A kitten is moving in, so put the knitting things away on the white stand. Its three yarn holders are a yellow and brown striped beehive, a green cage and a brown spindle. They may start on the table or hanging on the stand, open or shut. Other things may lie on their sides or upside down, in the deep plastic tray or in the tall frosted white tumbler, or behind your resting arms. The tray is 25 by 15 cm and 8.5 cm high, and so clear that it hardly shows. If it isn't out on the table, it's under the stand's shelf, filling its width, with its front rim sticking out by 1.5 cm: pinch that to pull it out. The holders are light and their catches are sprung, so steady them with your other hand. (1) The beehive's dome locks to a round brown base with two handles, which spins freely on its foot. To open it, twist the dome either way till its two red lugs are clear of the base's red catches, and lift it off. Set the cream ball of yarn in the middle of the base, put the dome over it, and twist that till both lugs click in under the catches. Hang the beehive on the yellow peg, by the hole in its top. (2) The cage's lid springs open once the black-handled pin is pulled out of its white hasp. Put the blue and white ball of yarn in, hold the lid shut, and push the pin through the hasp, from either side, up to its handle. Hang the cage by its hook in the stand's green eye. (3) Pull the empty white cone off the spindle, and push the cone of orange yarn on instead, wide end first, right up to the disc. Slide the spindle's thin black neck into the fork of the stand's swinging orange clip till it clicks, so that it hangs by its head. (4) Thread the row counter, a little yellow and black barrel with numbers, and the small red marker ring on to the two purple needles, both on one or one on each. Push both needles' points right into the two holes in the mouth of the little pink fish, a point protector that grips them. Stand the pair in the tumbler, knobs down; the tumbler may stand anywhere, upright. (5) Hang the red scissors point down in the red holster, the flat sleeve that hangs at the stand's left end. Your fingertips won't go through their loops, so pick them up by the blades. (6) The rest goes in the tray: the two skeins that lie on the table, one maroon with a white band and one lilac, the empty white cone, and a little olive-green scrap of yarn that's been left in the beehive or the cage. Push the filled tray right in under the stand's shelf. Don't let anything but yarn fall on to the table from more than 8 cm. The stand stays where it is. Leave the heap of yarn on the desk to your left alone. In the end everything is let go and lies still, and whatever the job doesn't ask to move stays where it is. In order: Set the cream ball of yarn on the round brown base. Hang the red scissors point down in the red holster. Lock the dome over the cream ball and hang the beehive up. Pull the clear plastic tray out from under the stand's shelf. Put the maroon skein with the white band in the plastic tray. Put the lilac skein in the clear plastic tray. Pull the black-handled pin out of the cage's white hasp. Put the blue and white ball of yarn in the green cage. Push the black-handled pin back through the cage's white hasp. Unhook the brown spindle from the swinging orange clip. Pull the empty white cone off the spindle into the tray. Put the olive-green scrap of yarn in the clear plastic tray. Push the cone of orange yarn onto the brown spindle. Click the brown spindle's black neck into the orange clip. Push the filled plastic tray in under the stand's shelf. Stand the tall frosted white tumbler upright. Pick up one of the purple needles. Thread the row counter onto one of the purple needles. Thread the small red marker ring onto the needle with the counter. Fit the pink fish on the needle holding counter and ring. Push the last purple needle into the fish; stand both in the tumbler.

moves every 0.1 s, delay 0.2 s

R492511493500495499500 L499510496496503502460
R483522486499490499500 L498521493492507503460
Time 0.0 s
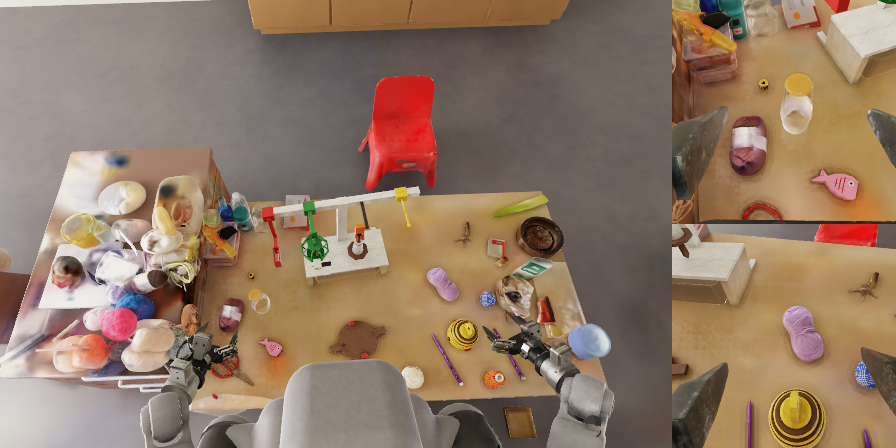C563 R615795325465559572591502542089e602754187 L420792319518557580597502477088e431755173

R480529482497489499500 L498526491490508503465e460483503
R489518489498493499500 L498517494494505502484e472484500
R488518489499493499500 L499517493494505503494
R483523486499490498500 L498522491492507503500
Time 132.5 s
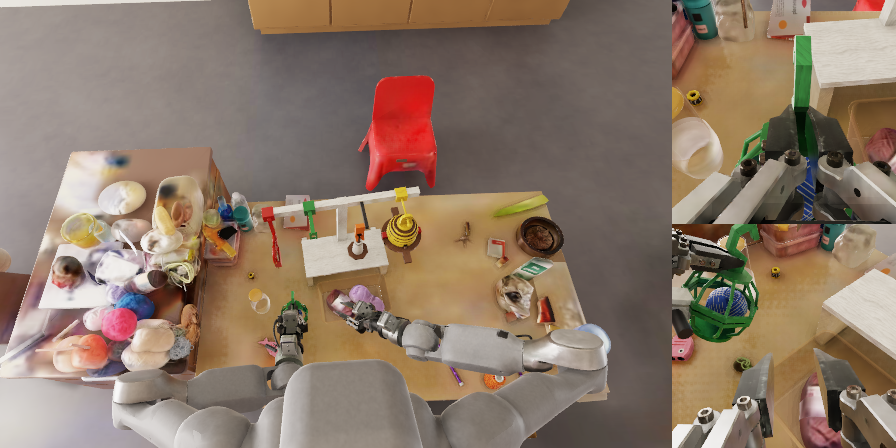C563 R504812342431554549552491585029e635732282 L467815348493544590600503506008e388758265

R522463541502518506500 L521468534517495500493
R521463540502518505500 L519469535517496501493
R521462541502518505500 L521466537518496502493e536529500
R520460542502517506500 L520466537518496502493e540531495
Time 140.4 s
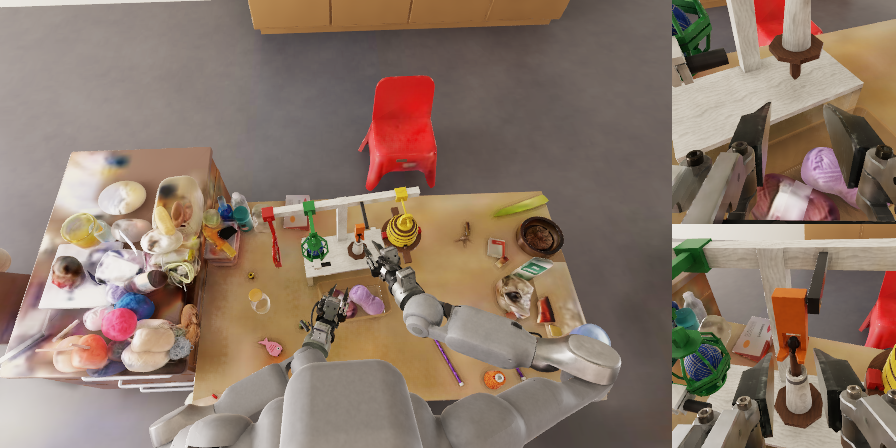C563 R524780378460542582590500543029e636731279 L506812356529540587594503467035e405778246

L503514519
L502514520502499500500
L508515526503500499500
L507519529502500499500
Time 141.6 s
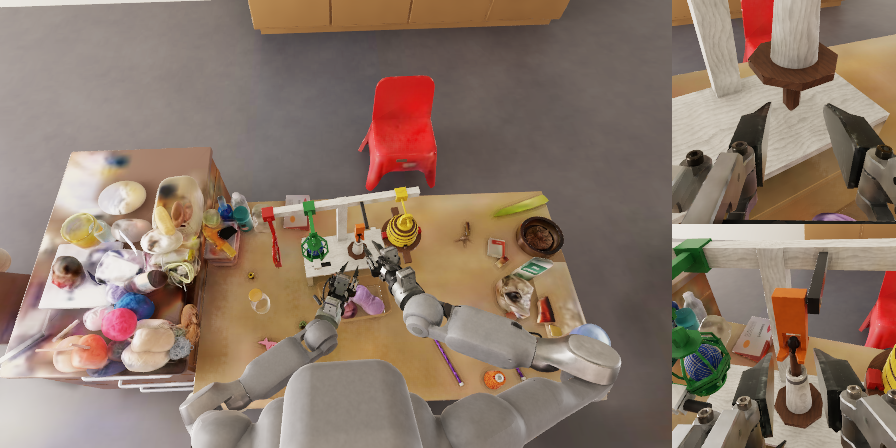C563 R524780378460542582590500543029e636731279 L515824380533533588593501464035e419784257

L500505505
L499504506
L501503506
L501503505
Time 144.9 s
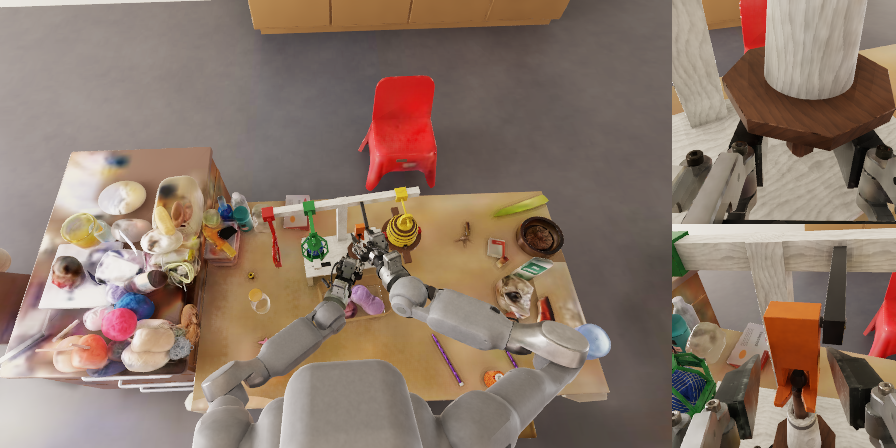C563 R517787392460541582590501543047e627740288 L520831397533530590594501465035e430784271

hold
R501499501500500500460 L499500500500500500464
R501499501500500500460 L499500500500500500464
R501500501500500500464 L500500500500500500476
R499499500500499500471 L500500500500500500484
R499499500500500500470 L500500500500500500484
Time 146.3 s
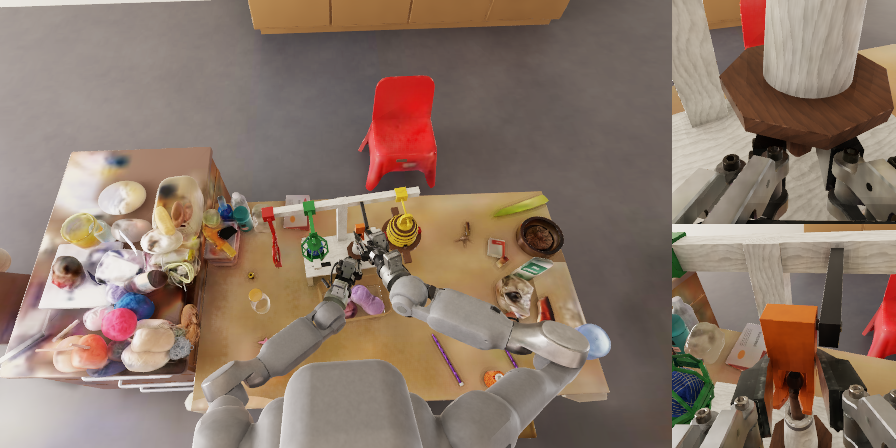C563 R518787392461541582590501543031e627740288 L520831396533530590594501465017e430784270

L503498491
L504498488
L505498485
L506499484
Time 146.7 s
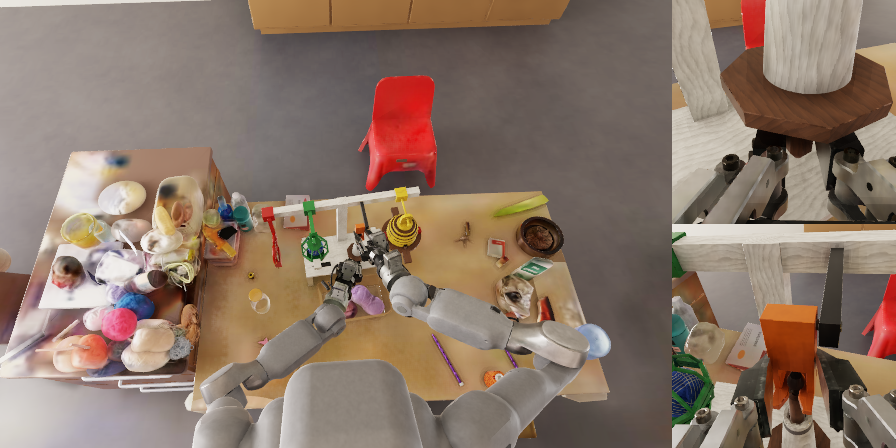C563 R518787392461541582590501543031e627740288 L520831393532530590594501466017e428785269

L507499485e494499497
L507499487e495499499
L507499490
L504499492
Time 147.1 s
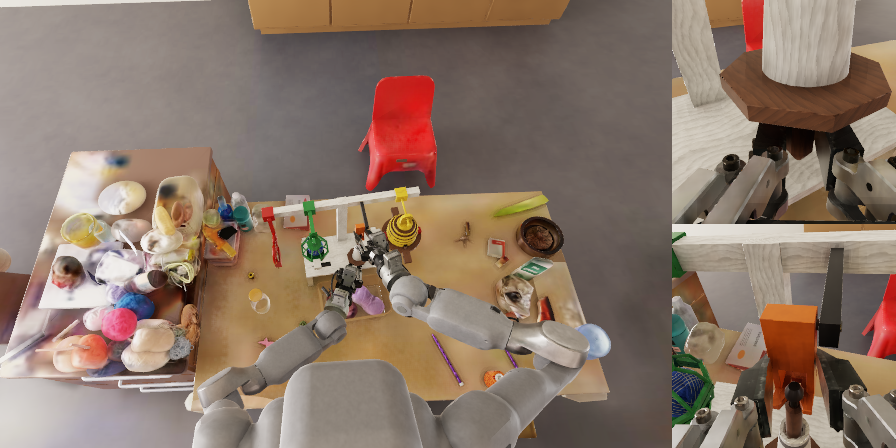C563 R518787392461541582590501543031e627740288 L521831388532530590594501466017e427785267

L503499493
L502499493
L502499493
L502499495
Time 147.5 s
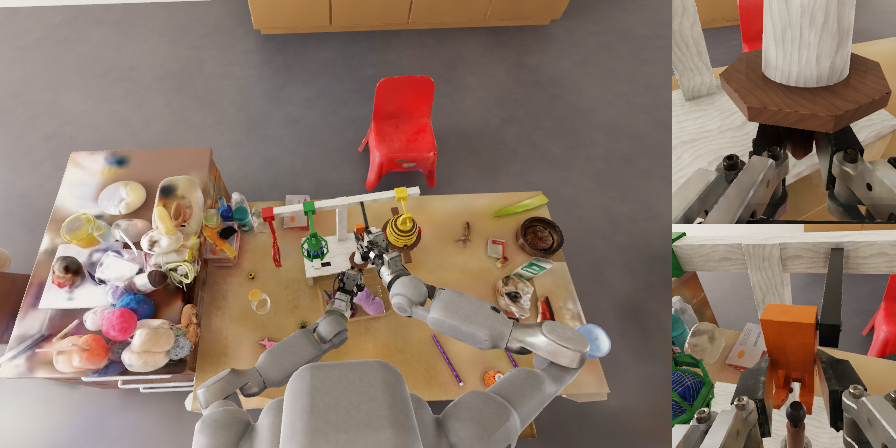C563 R518787392461541582590501543031e627740288 L522831385533530590594501465017e427785266

L502499497
L501498499
hold
hold
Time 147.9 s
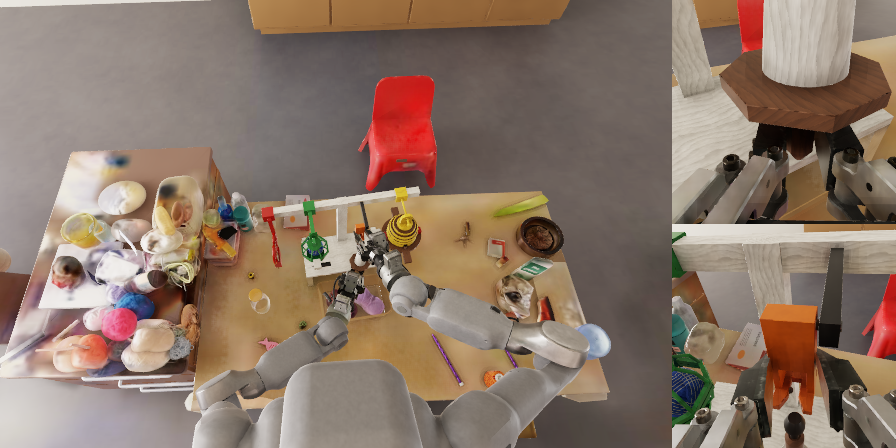C563 R518787392461541582590501543031e627740288 L522831385533530590594501465017e424784265

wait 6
R500500500500500500525 L493499487497506503490
R500500500500500500525 L485498473495511505490
R500501500500500500522 L485494475496510505490
R510496488500500500508 L492492477497509504490
R516489476 L493492476497510504490
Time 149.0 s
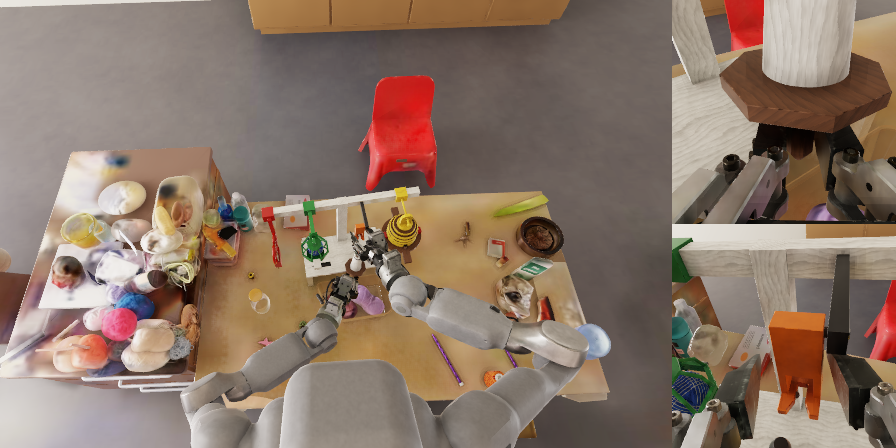C563 R517785391460540582590501544053e629739287 L516831376541538583588505454017e413780263

R520487471 L488495476496510504490
R514492479 L493494484497507502490e482490492
R512494477498499499500 L493494484498507503490e483490492
R512493470498496500500 L490495478497509504490
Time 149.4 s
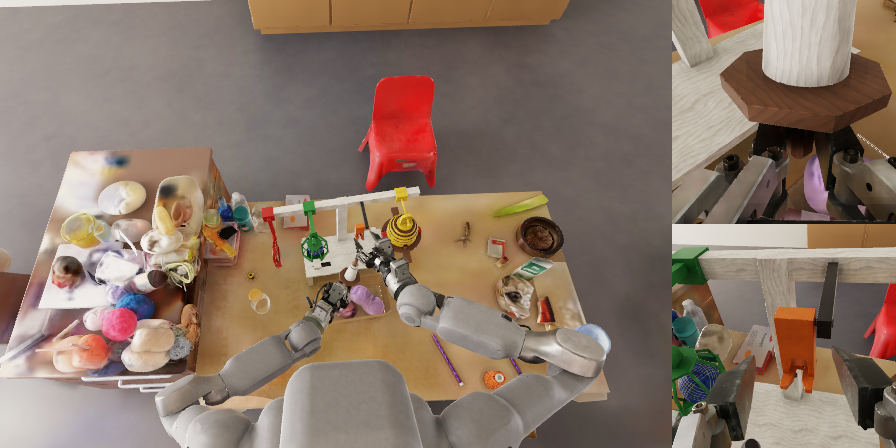C563 R521779383459540582590501544054e634734281 L512830368548544576582507444017e403774261

R513492466498495500500e520481470 L485496475496510505490
R511497478498498499500e512489478 L493495484497506503490
R503503477497494500500 L492494482497507504490
R497507471495488501500 L488495473495512505490
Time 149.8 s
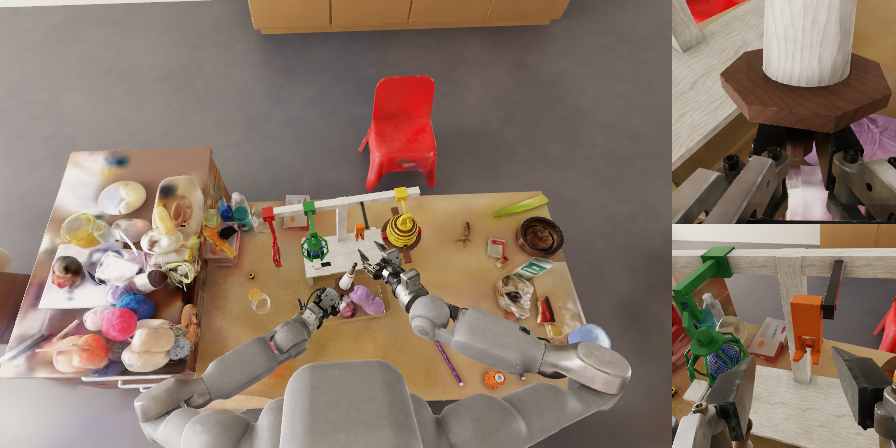C563 R523775372454541579587503549054e639728273 L507829360553551568575509435017e394767259

R501508475496490500500 L485495477496510505490
R501510477496490500500 L487494477497510505490e482480493
R496512473495487501500 L487495470495512506490e481477492
R499512479495490501500 L485495476496509505490
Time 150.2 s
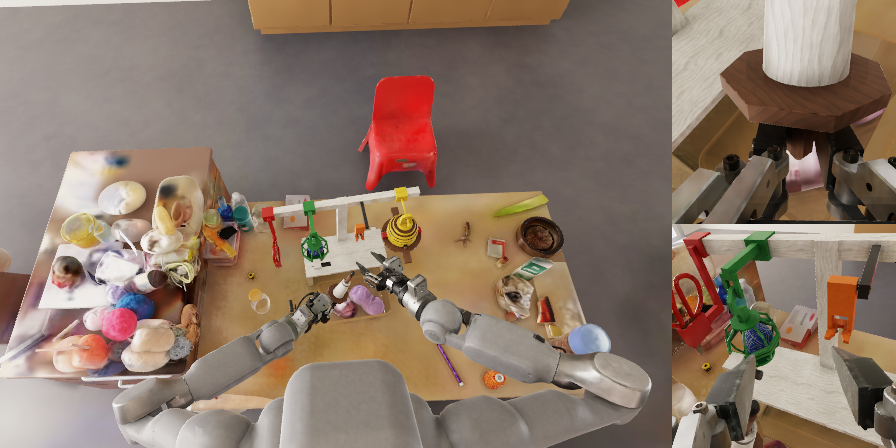C563 R519776361439543567576508564054e642722268 L502828349559559555563510423016e386758257

R500513480495490500500 L487492477496510504490
R497513476495488501500 L485495471495512506490
R500512481496490500500 L486495478497510506490
R499512481496490500500 L488495476496510505490
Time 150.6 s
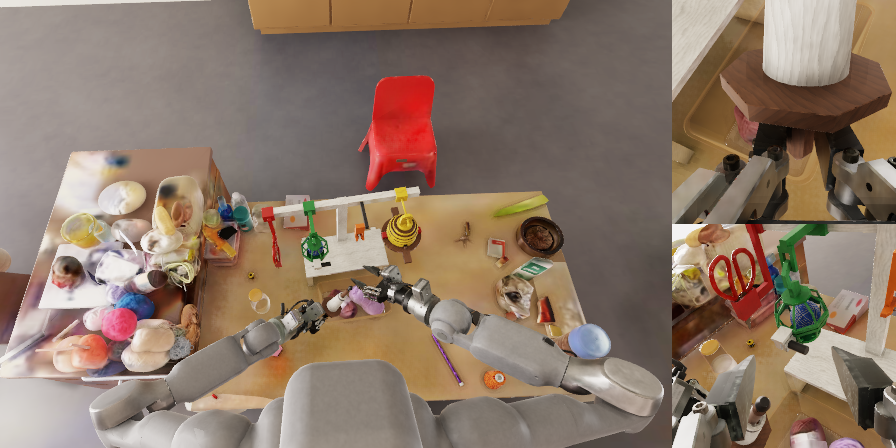C563 R514779350426544551562514577054e644719264 L495827338561568541549509413016e379749255

R497512477495488501500 L485495471495512506490
R499512481496490500500 L485496477496510505490
R499512481496490500500 L486495476496510505490
R495511476495488501500e498509500 L484496471495511506490
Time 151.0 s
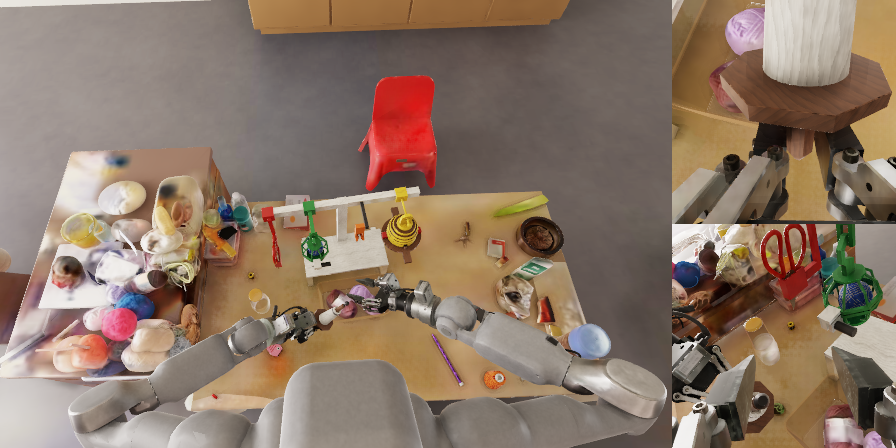C563 R511781341418544536548519586054e644719264 L489825327560575528534507406016e374740254

R496511481495490501500e498510501 L486495476496509505490
R494511479495489501500 L494497490498505502490
R492512472495485501500 L500499498
R495509482496490501500
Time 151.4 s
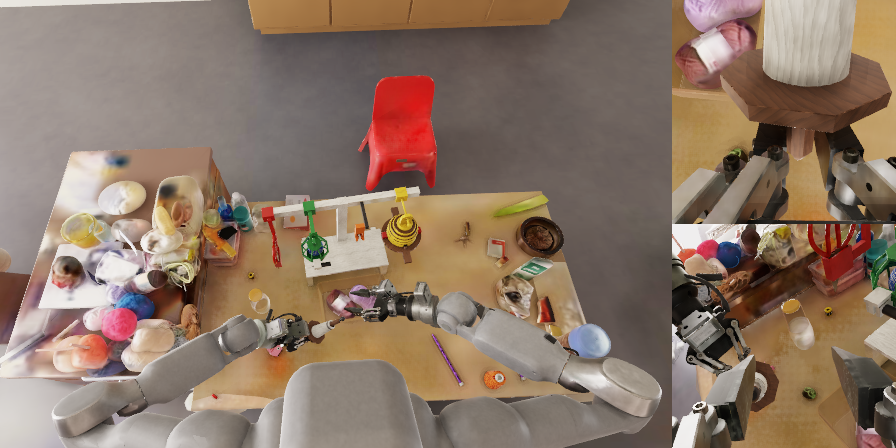C563 R507784331412544517530526592054e643722265 L484824318558580516522504403016e372735253

R491517491497496500500
R484525489498496500500
R481528484497495500500
R489520489497497500500
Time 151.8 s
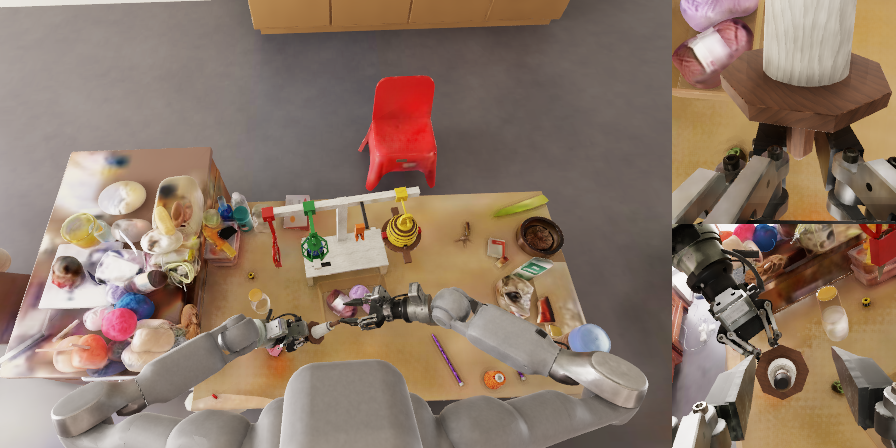C563 R501788324409542505518528594054e641727269 L484824318558580516522504402016e372734253

R491517494e494516502
R491519497e493517501
R490518497
R493516498 Le499495504
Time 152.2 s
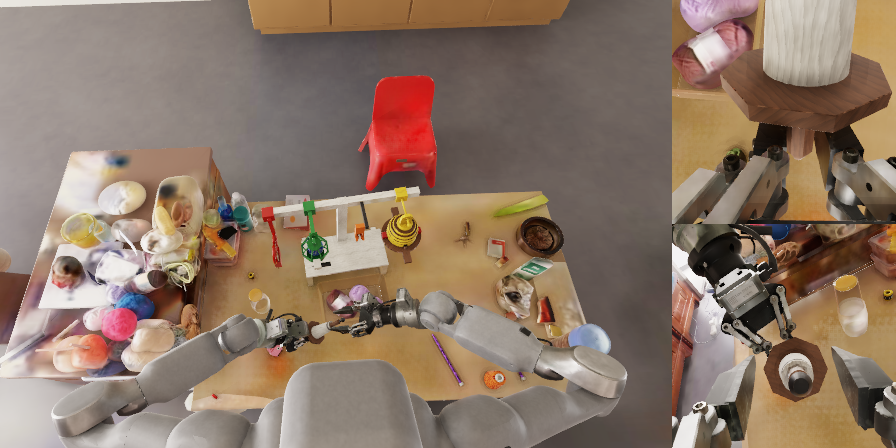C563 R496795321409542501514530594054e637734273 L484824318558580516522504402016e372734254

R495514498 Le499494504
R496512498 L498500501
R498511498
R499510498
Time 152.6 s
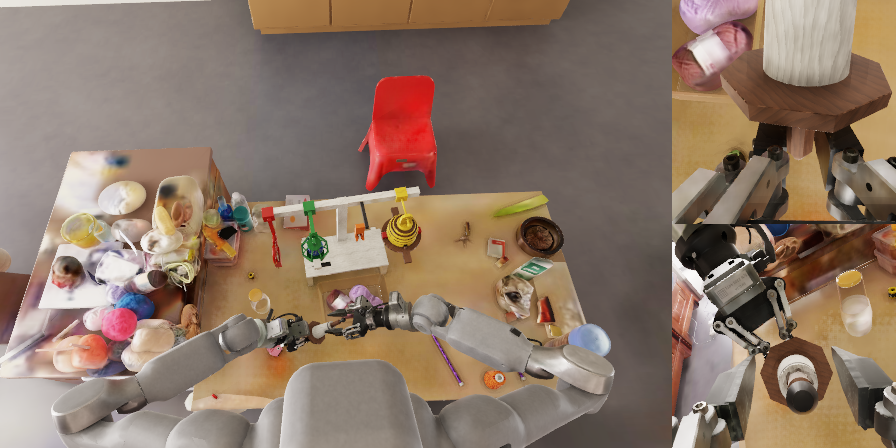C563 R492798321409541501515530594054e635738274 L484824318558580516522504402016e372733255

R499510498
R498510498
R499510498
R500509499
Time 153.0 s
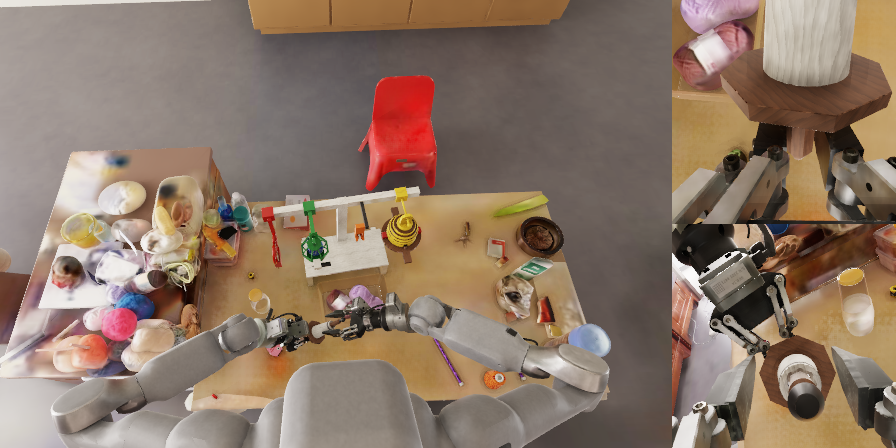C563 R491800320409542501515530594054e634740275 L484824318558580516522504402016e371733255

R502507499
R502506499
R503506499
R503505499
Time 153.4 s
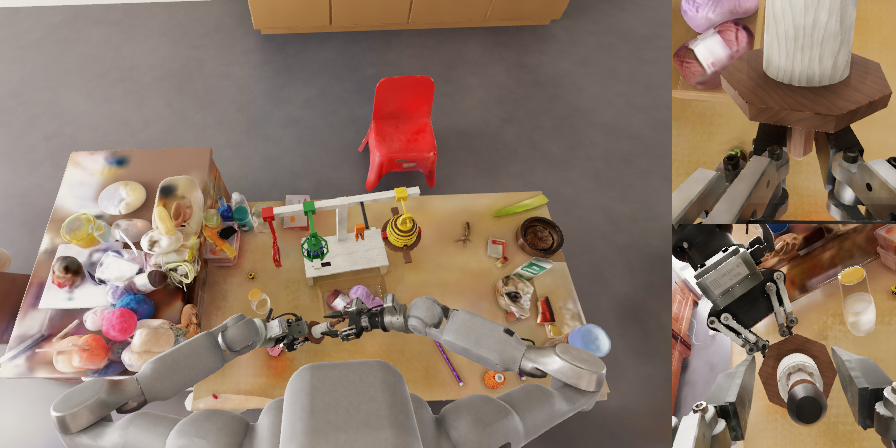C563 R490801320409541501515530594054e633741275 L484824318558580516522504402016e371733255

R503505499
R503505499
R503505499
R503505499
R503504500
R502503501
R501502501
R501502500
hold
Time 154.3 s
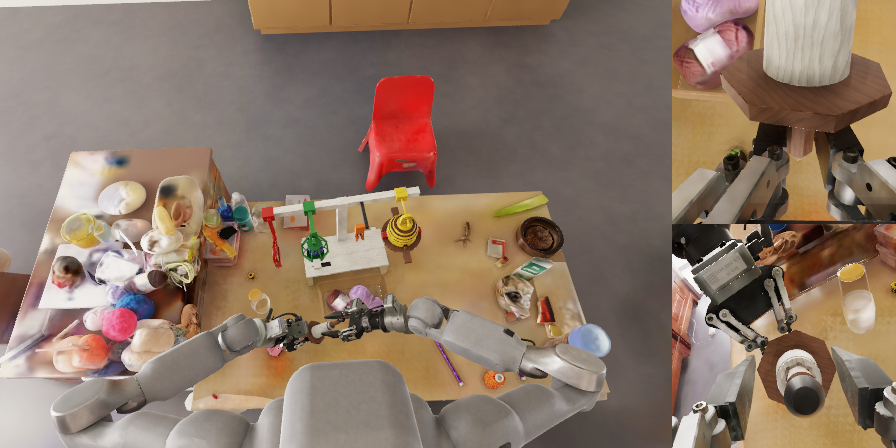C563 R490802320409542501515531594054e634741275 L484824318558580516522504402016e371733255

hold
R501501500500501500460
R501501500500501500460
R500500499500500500460
R500500499500499500474
R500500499500500500474
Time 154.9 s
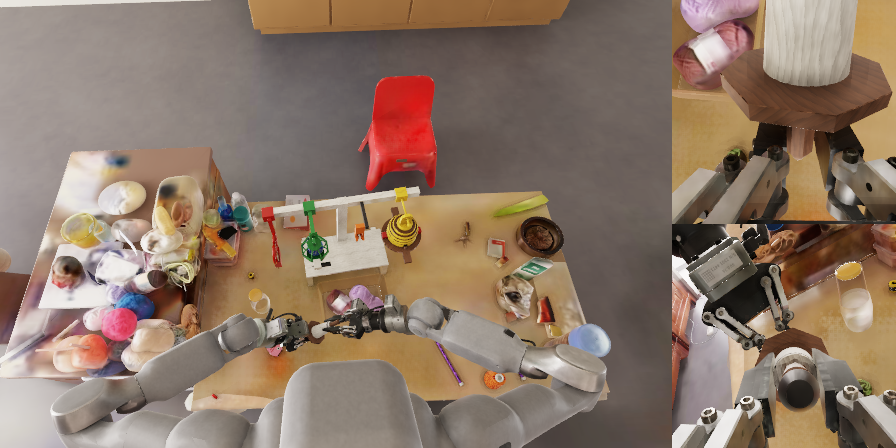C563 R491803320409542502516531594027e634741275 L484824318558580516522504402016e371733255

R500500500500500500474
hold
hold
hold
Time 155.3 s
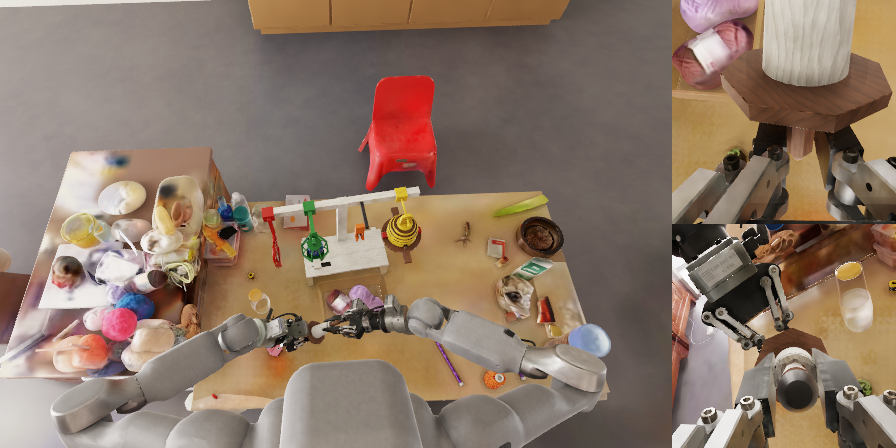C563 R491803320409542502516531594027e634741275 L484824318558580516522504402016e371733254

hold
L495506499
L490511497
L481521495
L472531494
R500498501 L466537493499498503490
R499498500 L472531493
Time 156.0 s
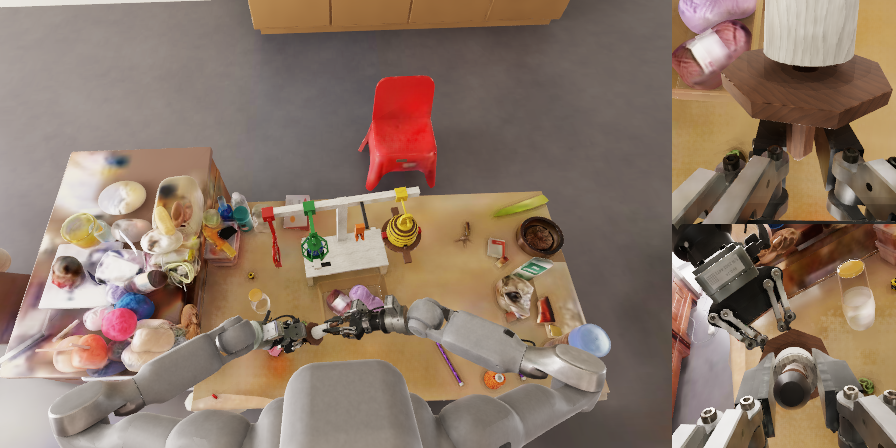C563 R491803320409542501516531594027e634741275 L477832317559579517521505402016e371732252

R499498500 L474530492
R499498500 L473531492
R499498500 L482521494
R499498500 L483520494
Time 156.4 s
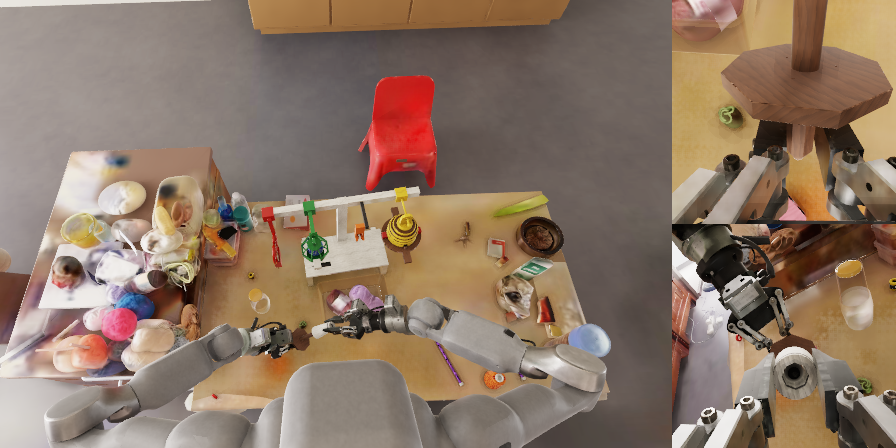C563 R491803320409542501516531594027e634741275 L469842315558579517522505403016e370731250

R499498500 L481523494
L474531492
L484520494
R500490504502496497490 L494508496e501505496
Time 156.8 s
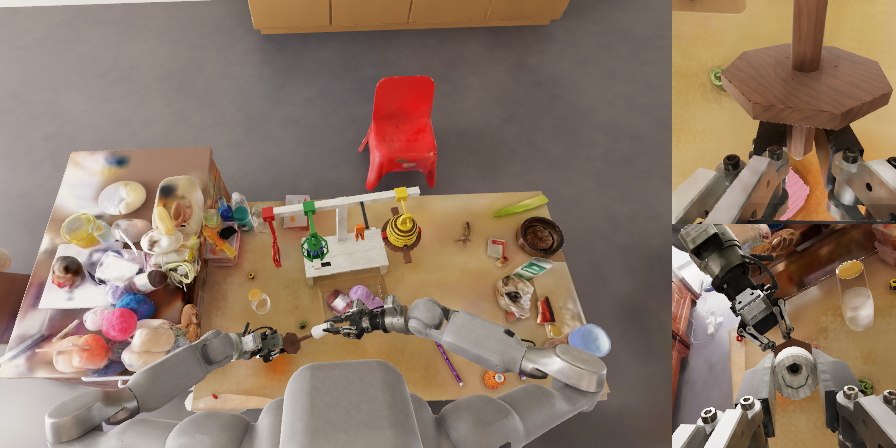C563 R491803320409542501516531594027e634740276 L460851314558580517522505403016e370732249

R500481507504492495490 L502500499e501504496
R499491514508488493490 L502500499
R499510515509486492490 L502500499
R499520517508486491490 L502501498
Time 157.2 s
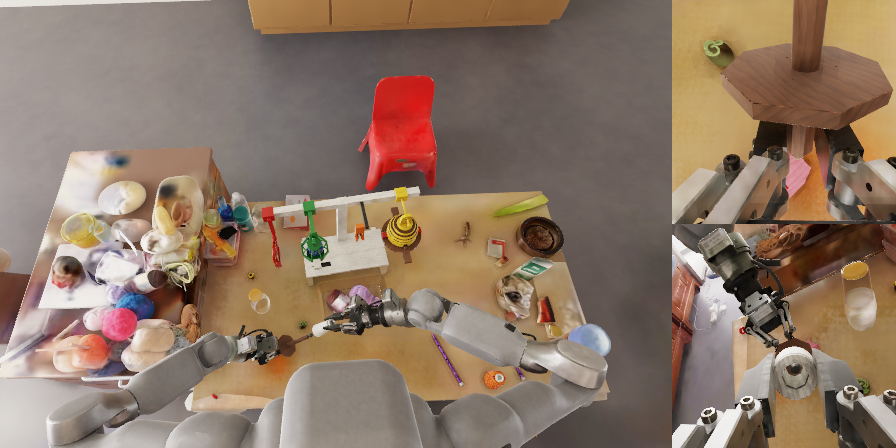C563 R491799322413549494507525597027e632740280 L459852313558580517523505403016e370732248

R500523516508486490490 L502501498
R499522516509485490490 L502500499
R500522515508485490490 L502500499
R500521516508486490490 L502500499
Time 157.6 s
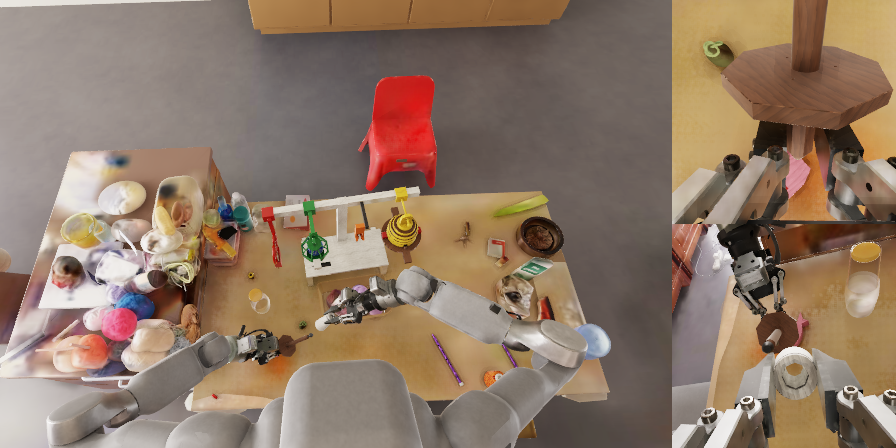C563 R491808327423562482488513598027e624741292 L459852313558580517522505403016e370732248

R500522516508486490490e473502527 L502500499
R499521515508485490490e472502526 L502500499
R498521514508485490490
R499521515508485490490
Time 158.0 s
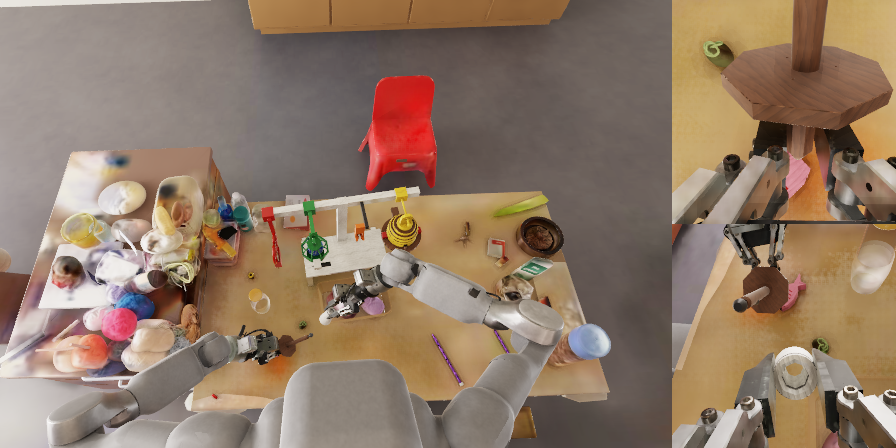C563 R492817333440576474465504594027e613740305 L459852313558580517522505403016e370733248

R500522514508485490490
R501528515508486490490
R501533514508486490490
R501537509505490493490
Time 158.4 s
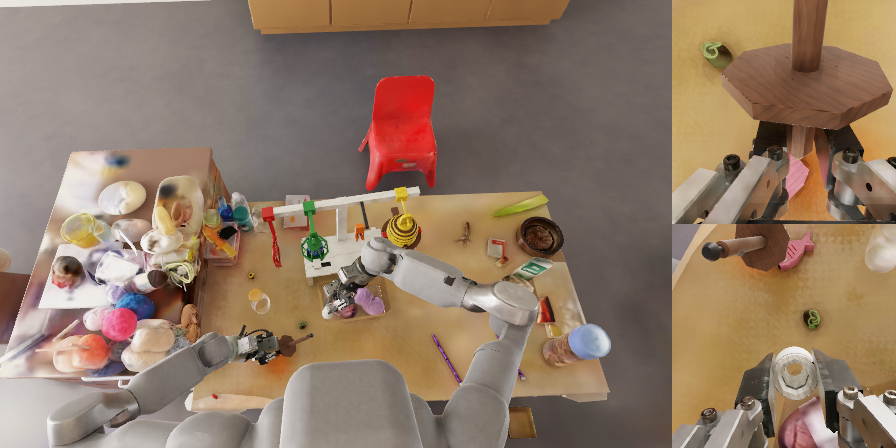C563 R492825338455585473448500585027e603740313 L459852313558580517522504403016e370733248

R500537505503494495490
R503539503502496496490
R501528500500497498490e487516497
R502524499e491517495
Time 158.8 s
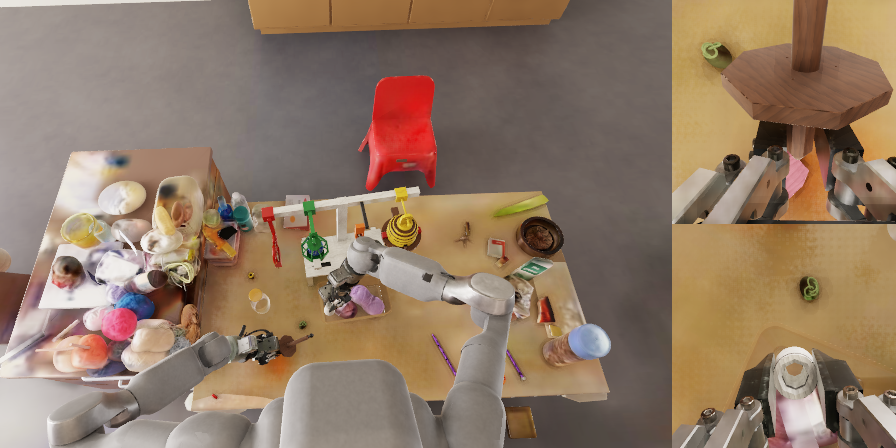C563 R492839342465590474438498578027e593742317 L459852313558580517522504403016e370733248

R499522499
R500521499
R501517499
R502515499
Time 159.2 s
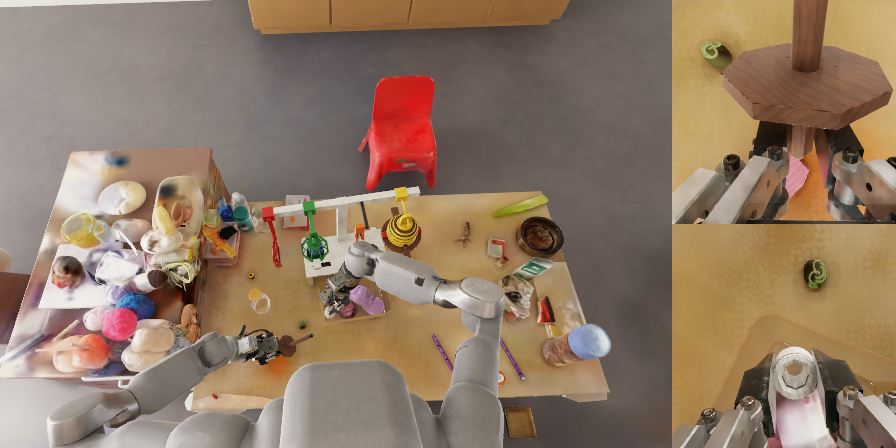C563 R492847342466590473437499578027e590746316 L459852313558580517522504403016e370733248

R501513498
R501511498
R501510498
R502509499
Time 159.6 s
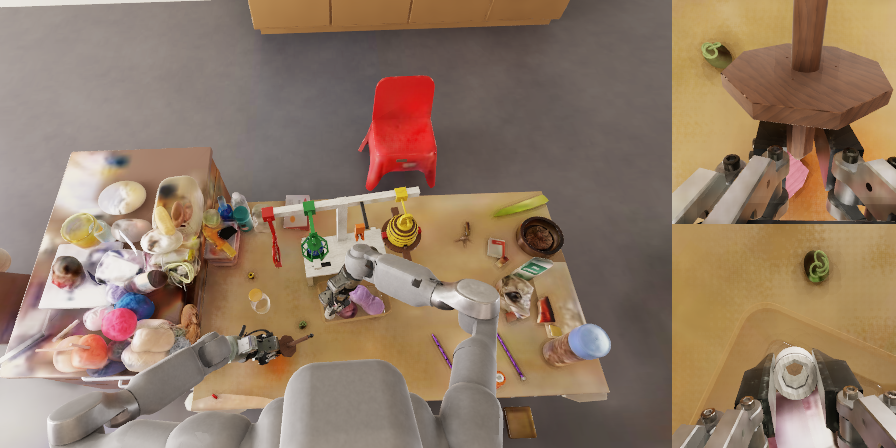C563 R492851342466590473437499578027e588748316 L459852313558580517522504403016e370733248

R502509499
R502509499
R501508498
R501505498
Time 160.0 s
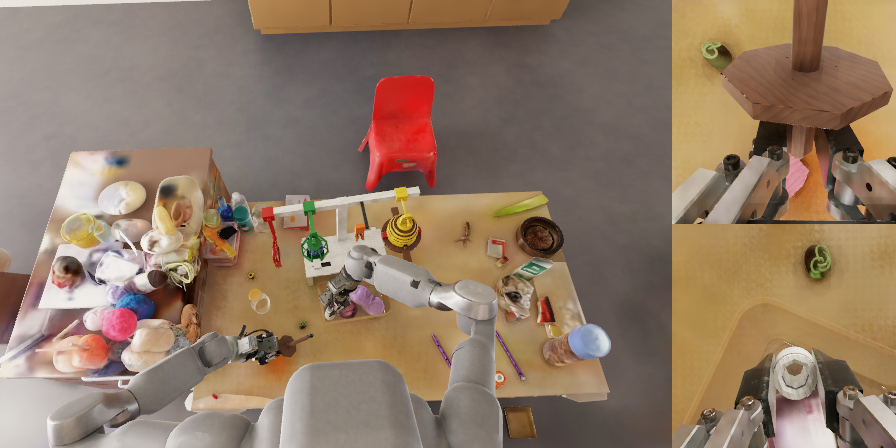C563 R492854342466590473437499578027e588749316 L459852313558580517522504403016e370733248

R501503498
R501503499
R501503499
R501503498
R501503498
R501503498
R501503498
R501503498
R501502498
R501502499
hold
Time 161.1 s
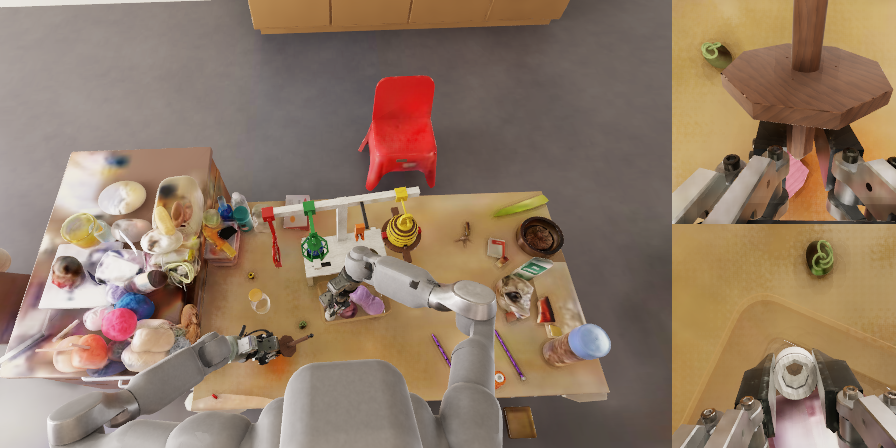C563 R492855342466590473437499578027e587750316 L459852313558580517522504403016e370733248

hold
R500501500500500499516
R500501500500500499516
R500500500500500500513
R501500501500500500505
hold
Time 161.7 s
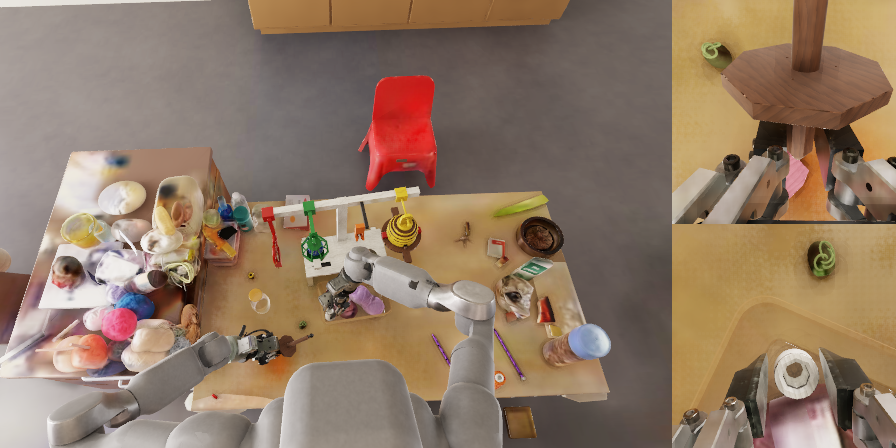C563 R492855341466590473437500578041e587749316 L459852313558580517522504403016e370733248

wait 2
R507480505
R513460510
R502451512502503500500
R489453506503506501500
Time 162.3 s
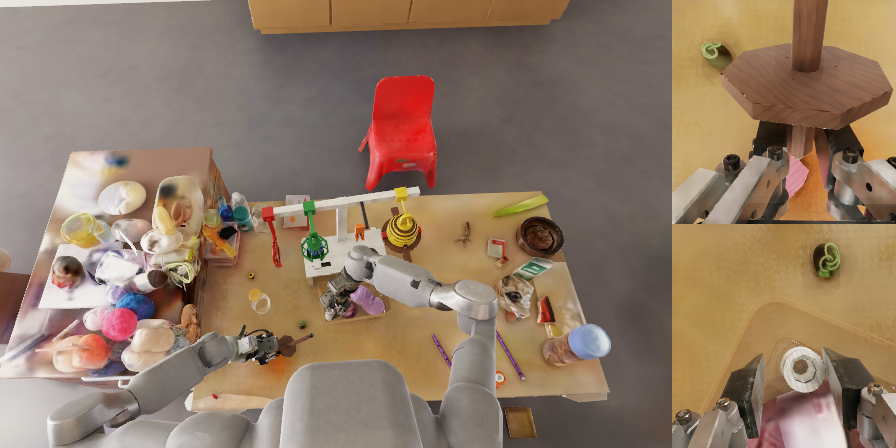C563 R495848342467590472437501578041e589747316 L459852313558580517522504403016e370733248

R474474493503506502500e503503497
R469494489503507501500e494514495
R467503481501506501500
R470512483502505502500
